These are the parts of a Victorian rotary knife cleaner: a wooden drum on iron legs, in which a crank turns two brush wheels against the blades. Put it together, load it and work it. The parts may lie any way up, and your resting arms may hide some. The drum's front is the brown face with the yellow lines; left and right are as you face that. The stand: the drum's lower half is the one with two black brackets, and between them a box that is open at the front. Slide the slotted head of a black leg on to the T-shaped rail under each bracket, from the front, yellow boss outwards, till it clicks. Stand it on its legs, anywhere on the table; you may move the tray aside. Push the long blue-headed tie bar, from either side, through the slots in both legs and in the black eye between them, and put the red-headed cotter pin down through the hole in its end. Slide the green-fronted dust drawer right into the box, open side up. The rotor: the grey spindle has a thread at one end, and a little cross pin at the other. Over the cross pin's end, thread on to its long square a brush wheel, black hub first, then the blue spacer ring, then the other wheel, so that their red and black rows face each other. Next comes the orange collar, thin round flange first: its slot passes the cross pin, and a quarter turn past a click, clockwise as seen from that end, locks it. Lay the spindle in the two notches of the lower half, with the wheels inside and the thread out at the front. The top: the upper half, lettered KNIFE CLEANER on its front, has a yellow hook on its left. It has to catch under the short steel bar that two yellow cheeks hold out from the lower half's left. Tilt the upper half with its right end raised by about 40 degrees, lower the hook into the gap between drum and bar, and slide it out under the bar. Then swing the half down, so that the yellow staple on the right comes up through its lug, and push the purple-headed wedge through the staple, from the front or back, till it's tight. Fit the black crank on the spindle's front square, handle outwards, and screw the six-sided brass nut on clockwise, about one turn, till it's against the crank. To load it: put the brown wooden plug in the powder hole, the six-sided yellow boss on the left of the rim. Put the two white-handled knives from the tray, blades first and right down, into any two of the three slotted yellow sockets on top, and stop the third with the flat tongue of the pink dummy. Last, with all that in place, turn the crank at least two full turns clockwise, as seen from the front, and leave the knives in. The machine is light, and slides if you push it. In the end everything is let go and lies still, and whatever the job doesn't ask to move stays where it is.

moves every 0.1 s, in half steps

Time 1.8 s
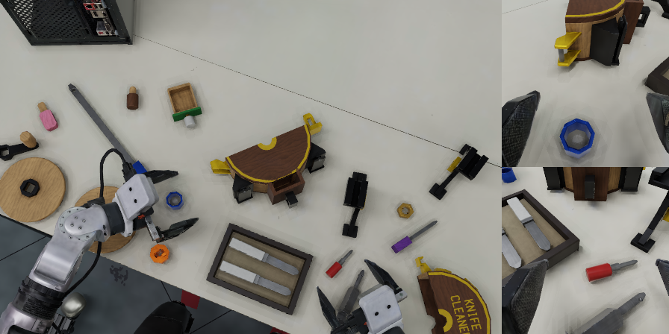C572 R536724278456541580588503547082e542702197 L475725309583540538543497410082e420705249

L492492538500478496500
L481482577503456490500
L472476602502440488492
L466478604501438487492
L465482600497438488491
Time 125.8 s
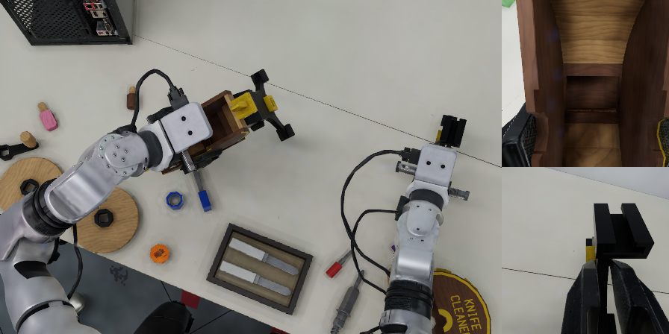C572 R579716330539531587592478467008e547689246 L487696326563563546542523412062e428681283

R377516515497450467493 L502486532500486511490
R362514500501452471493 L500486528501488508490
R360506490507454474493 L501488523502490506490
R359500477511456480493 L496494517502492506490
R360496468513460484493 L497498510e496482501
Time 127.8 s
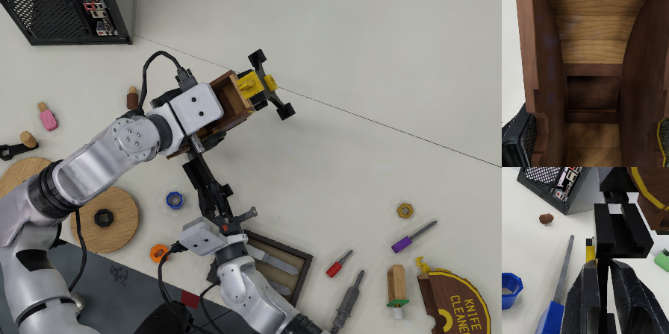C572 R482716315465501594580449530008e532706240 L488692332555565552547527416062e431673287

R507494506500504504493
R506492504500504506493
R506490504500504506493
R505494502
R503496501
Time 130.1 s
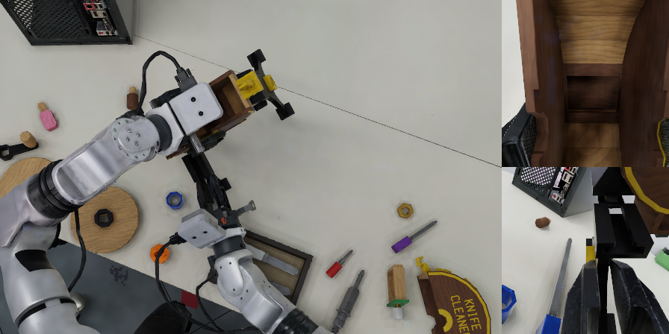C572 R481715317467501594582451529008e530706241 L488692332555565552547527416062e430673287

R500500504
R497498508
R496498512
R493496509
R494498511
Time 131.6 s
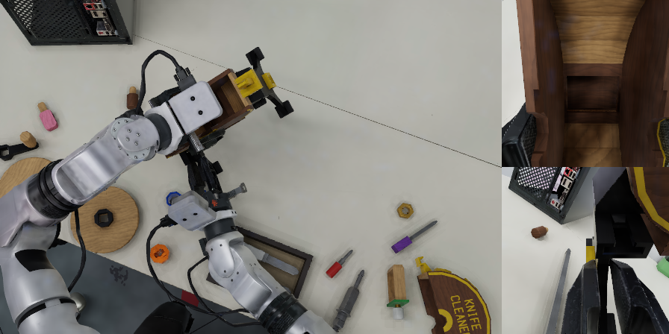C572 R478713324466500594582450529008e525704246 L488692332554565553548528417062e430673287

R494496513501500502493
R494496513
R493496514
R493496514
R493496514
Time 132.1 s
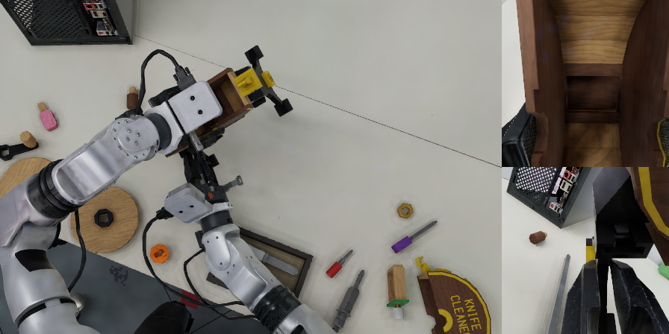C572 R476712326466499594582451529008e522702248 L487692333554565554548529417062e430673287

R493496514500502500493 L503502497
R493496514 L504502494
R493496514 L507504491495506498490
R493494516 L508504488495506498490
R493494516 L512506487492508497490
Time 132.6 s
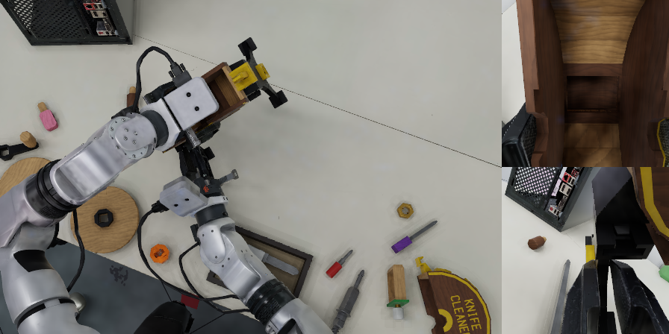C572 R475711329466499594582451529008e520701250 L486691335552564557550532420062e430673286

R493496516 L515508483490508497490
R494496517 L518510480490510496490
R500500500500500500493 L521512477490512496490
R500500500 L524512473488514496490
L522512474488512496490
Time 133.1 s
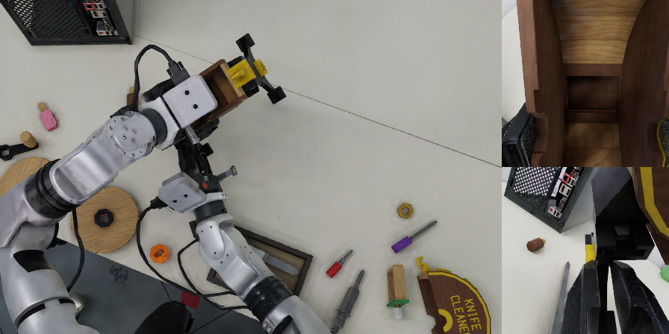C572 R474711330466499594583452529008e519701251 L485690336551563559552533421062e430673286

R496500501 L518512475488512498490
R496498501 L518512475488512498490
R496498501 L520512475488512496490
R501500497 L520512475488512496490
R503500492 L520512475488512496490
R504502490500502500493 L518512475488512498490
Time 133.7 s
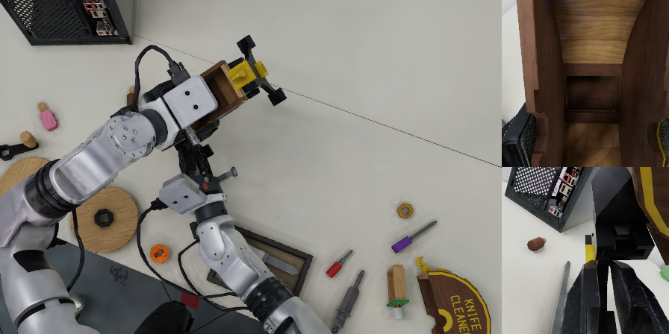C572 R474711329466499594583452529008e519701250 L485691335552563558551532420062e430673286

R506502489 L517510478490510497490
R506502487502504499493 L516508481490508497490
R506502487 L513506484493508499490
R500498496499500496493 L510506487493506499490
R496494506498496494493 L509502490495504498490
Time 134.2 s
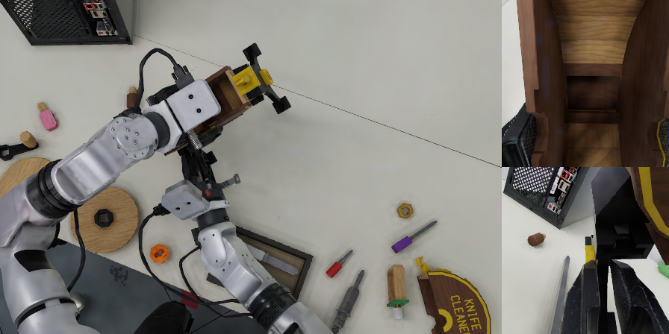C572 R476712327468499595583452528008e521702249 L487692334553565555549529418062e430673286

R492494512499498498493 L507502491
R489494515503502503493 L507504491495504498490
R492496512503504503493 L507504491495504498490
R494494513502502499493 L512504487495508498490
R496494512498500494492 L516506485494508496490
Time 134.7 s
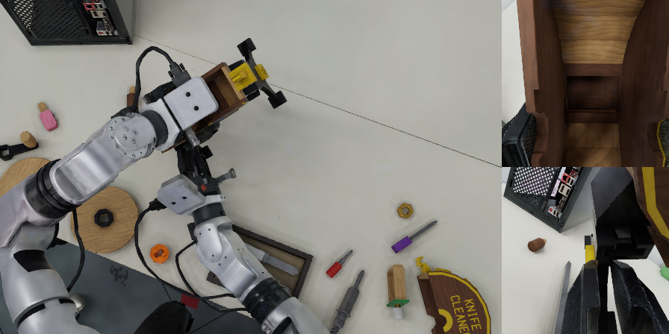C572 R474711330467498594583452528008e518701251 L485691335551564557551531420062e430673286

R493494516499502498492 L517506483492510497490
R491494516503504501492 L518510480490510497490
R492496512 L518510480490510497490
R496496512499502498492 L519510477490510497490
R497494514498498494492 L521510477490512496490
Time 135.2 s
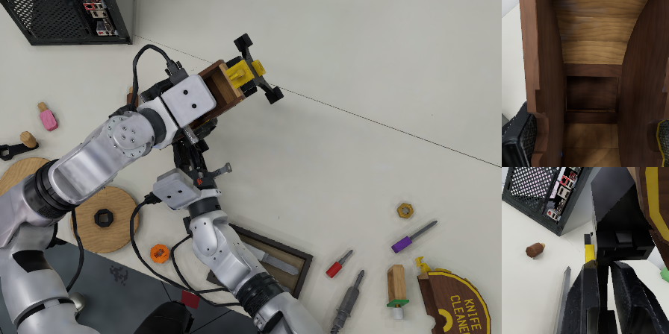C572 R472710332468498595583452528008e515699252 L484690336550563559552533421063e430672286

R494494517499502496492 L523512476488512496490
R491494516503504501492 L521512477488512498490
R494498513503506503493 L520514475488512498490
R499498509 L522514474488512496490
R502498506 L524512473488512496490
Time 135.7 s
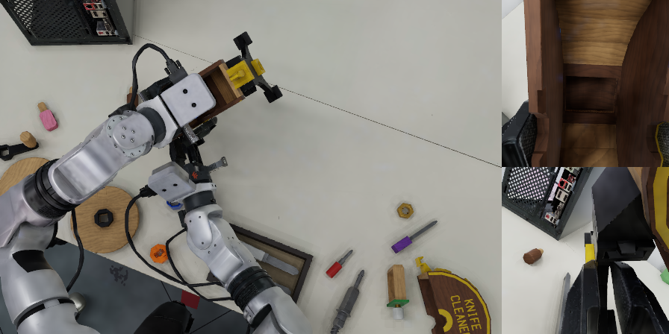C572 R471709334469496595585453526008e511697254 L484690336550563560552533422063e430672286

R503498503 L524512473488514496490
R503498503 L523514471488514496490
R501498504 L523514471488514496490
L523514471488514496490
L521514472488514496490
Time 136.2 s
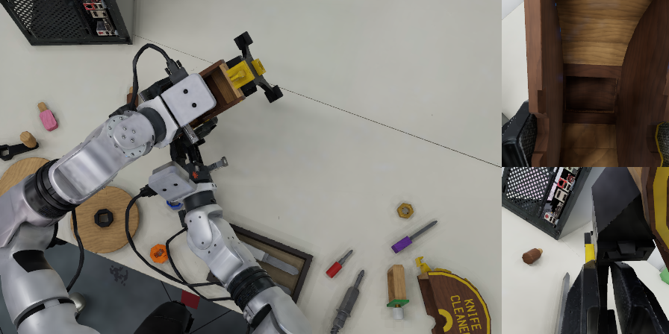C572 R471710334469496595585453526008e511697254 L484690336550563560552533422063e430672286

L521514472488514496490
R501496502 L523514471488514496490
R501496502 L523514471488514496490
R501496502 L523514471486512497490
L523514471486512497490
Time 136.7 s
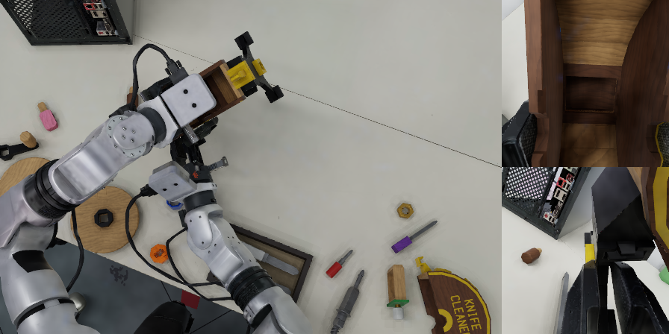C572 R471709334470497595585453525008e511697254 L485690336550562560552533421063e430673286

L519514473487512499490
L521514472488512496490
L521514472488512496490
R503500497 L521514472488512496490
R503502492499500498492 L521514472486514497490
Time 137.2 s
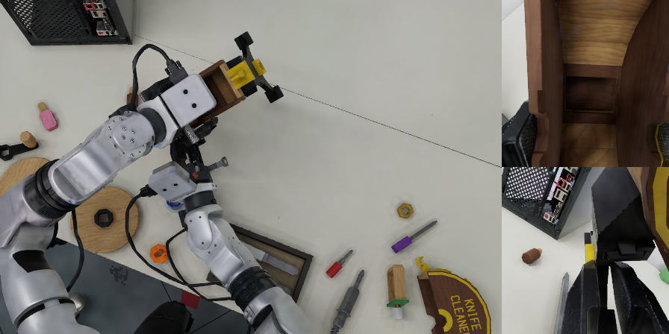C572 R471709334470497595585453525008e512698254 L485690336551562560552533421063e430673286

R506504489 L522514474486512497490
R506504487499498496492 L520514475488512498490
R503502492 L517512478490510497490
R503500490 L512510482491508499490
R504502488 L511510485493508499490
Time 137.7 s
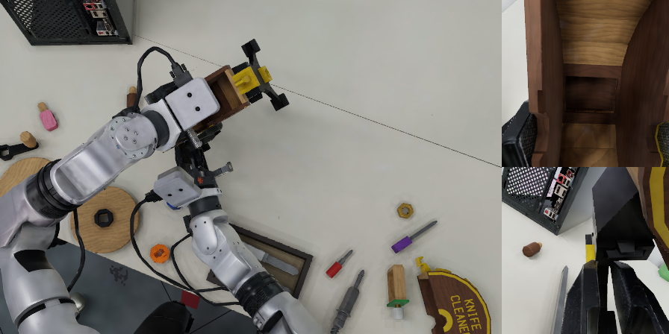C572 R473710332469498595584453526008e515699252 L487691334553564556550530419063e430673286

R503500490 L509510485493506499490
R499498498498494494493 L507506491496504500490
R495496504494492491493 L505506491
R491496506500496496493 L503506492
R500500500500500500493 L504506494
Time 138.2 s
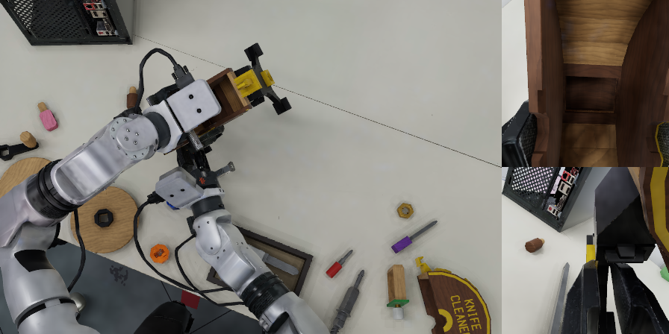C572 R473710332467500594582451529008e517700252 L487691333554564555549529418063e430673286

R500500500 L504506494
L504504494
L502504495
L502504495
R503500490499498498493 L502504495
R508502482 L502504495
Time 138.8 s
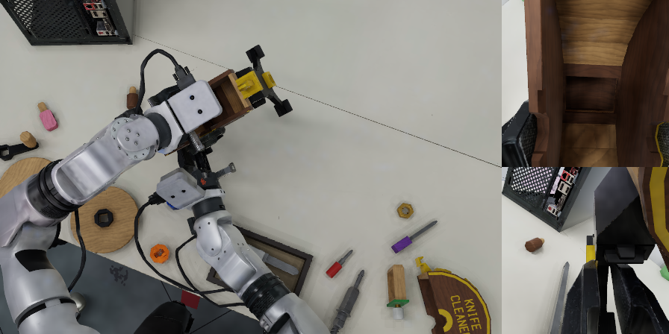C572 R474711331467501594583452529008e518700252 L488691333555565553548528417063e430673287

R504500483499496498514 L500504496
R499500492501498497511 L494502502
R497502497501498497507 L491500510
R497502497 L492496512503496501490
R497502497 L492496512503496501490
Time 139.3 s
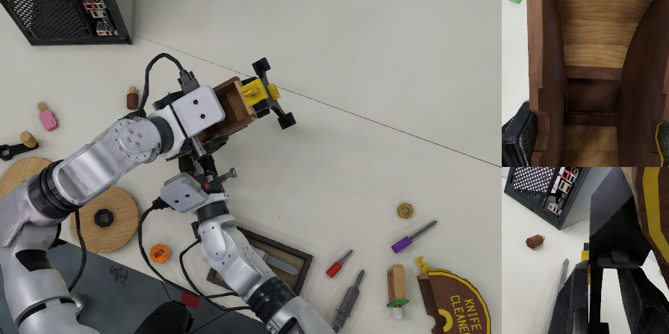C572 R475711329466501594582451530018e520701250 L489693331557566549545525414063e430673287

R497502497 L491496510504496500490
R504500483 L492496507
R512502471 L494496507
R516502464 L497496503
R517502463
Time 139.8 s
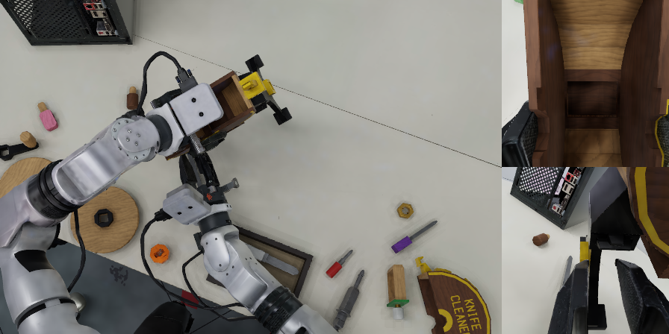C572 R477711325466500594582452530018e524703247 L488692332555565551547527416062e430673286

R517502461
R511500457 L504498499
R504500473 L507498497
R499500487 L506498498
R499502496 L506498498
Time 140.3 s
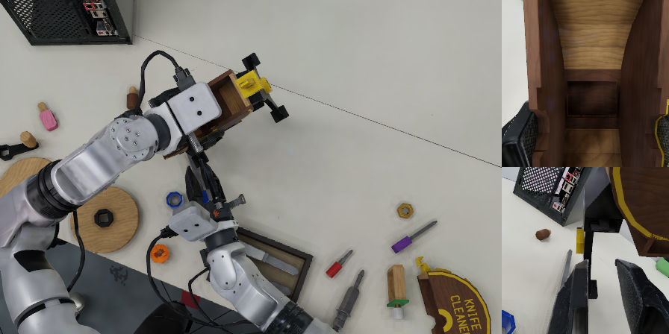C572 R478710319466500594582452530018e528704244 L487692332555565552547527416062e430673286

R501504497 L506500498
R501504497
R502506499
R502506499
R502504499
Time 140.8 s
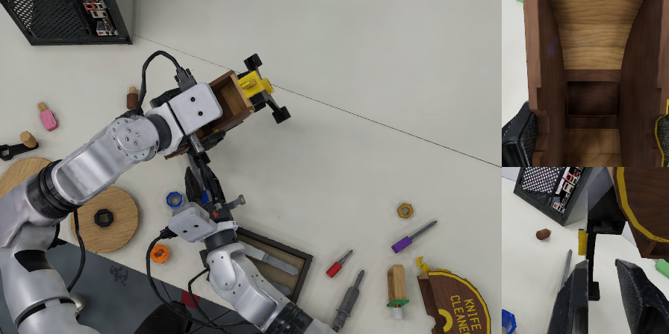C572 R478710319466500594582451530018e529705243 L488692332556565552547527416062e430673286

hold
hold
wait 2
R553498492485514510505
R605496483471528520505
R636490478463536532508
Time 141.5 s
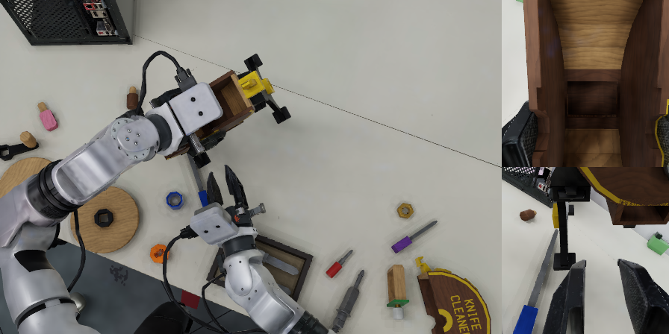C572 R488712317474507596585455527022e533705240 L488692332556565551547527416062e430673286

R633482477464536534506
R634484470466536533508
R637490464466536533506
R632494453470536532508e530498445
R629496446471534529505e524496443
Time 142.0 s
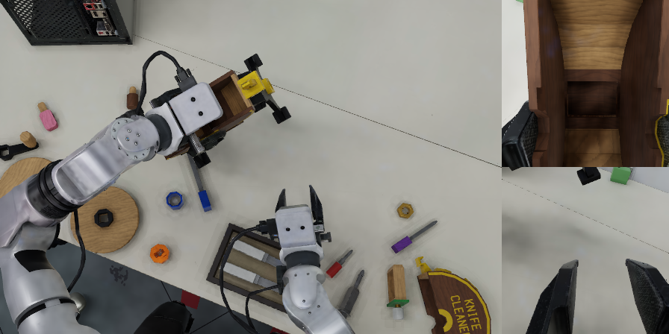C572 R522712308500533594599484506036e544704226 L488692332556565551547527416062e430673286

R625500435476532525500
R624502427477530522500
R613504418480526521500
R608500414482524520500
R601490408485522517500
